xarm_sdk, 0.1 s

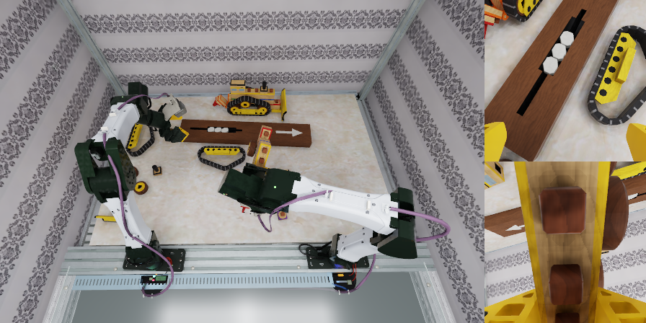R 220 -41 232, 78 -2 -63, 18 96 19, 31. L 454 234 148, 28 -65 -70, -92 -39 0, 84. Camera -102 2 848, 49 1 -87, -1 -100 -1
right.set_servo_cartesian([219.9, -41.0, 231.6, 162.8, 49.1, 156.2])
right.set_gripper_position(287)
left.set_servo_cartesian([453.7, 234.0, 148.3, -179.6, -45.3, -67.3])
left.set_gripper_position(768)

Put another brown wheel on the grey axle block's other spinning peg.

right.set_servo_cartesian([219.1, -39.1, 233.7, 161.9, 48.9, 155.6])
right.set_gripper_position(0)
left.set_servo_cartesian([469.0, 294.1, 111.9, -181.6, -35.9, -56.1])
left.set_gripper_position(775)
